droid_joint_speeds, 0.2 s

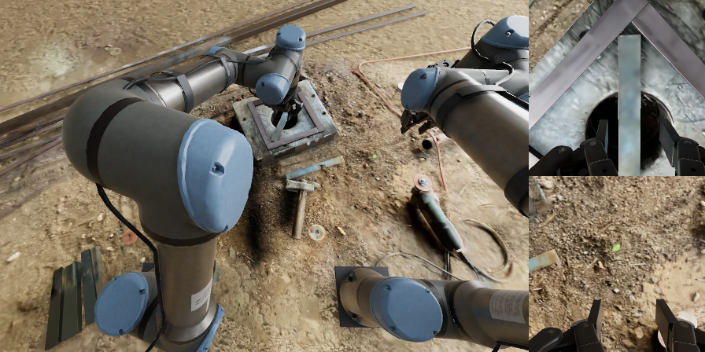R joints -92 -93 -111 -65 90 -2, 473 -452 231, 0 0 -100, -2 -100 0, 49. L joints -110 -125 -83 -62 90 -178, 605 -59 127, 0 1 -100, 38 92 0, 48. Camera 77 -7 820, 37 1 -93, 2 -100 -1

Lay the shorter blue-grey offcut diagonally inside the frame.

[0.00, 0.00, 0.00, 0.00, 0.00, 0.00, 0.44, 0.00, 0.00, -0.01, 0.01, 0.00, 0.00, 0.45]
